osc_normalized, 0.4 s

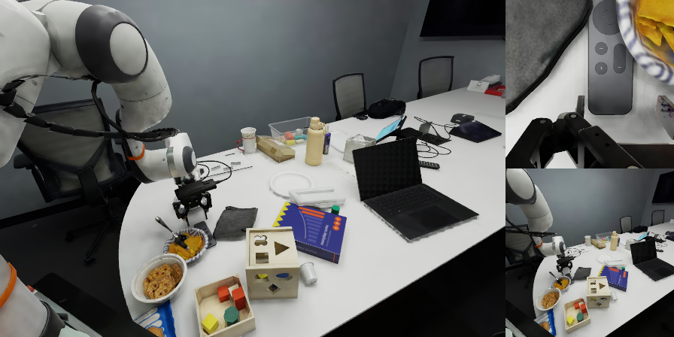R 503 78 34, -16 -17 -97, -81 58 3, 69. Camera 23 -415 646, 77 38 -51, 42 -91 -5

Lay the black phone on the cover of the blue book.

[-0.008, -0.010, -0.046, -0.005, 0.003, 0.001, -0.56]
